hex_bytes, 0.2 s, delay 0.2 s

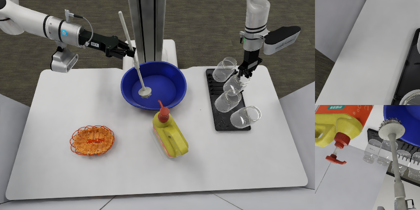R -72 350 305, 96 26 -13, 1 40 92, 16. L 395 522 342, 36 89 -28, -87 21 -45, 6. Camera 650, 2 93 36, 100 -2 0

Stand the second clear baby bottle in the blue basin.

80D80B7D27D884786FFFF82E7DE780800800800FFF
